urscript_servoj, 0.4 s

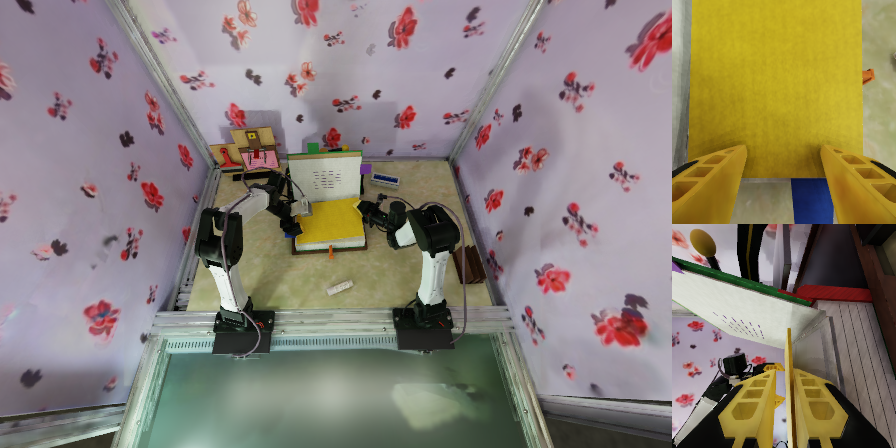R joints 14 118 40 70 -40 79, 413 -95 100, 59 80 -12, -1 -15 -99, 15. L joints -15 110 77 -46 33 68, 353 119 85, 2 -56 -83, -100 -7 3, 71. Camera -167 -2 963, 50 -1 -86, -2 -100 0
servoj([0.2447, 2.0647, 0.6908, 1.2147, -0.6912, 1.3793]) # right
rq_move(215) # right
servoj([-0.2561, 1.9204, 1.3402, -0.8028, 0.5678, 1.1835]) # left
rq_move(60) # left

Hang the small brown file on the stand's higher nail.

servoj([0.1689, 2.0479, 0.6515, 1.1913, -0.7804, 1.3820]) # right
servoj([-0.2480, 1.9431, 1.3216, -0.7563, 0.5295, 1.1788]) # left
rq_move(56) # left
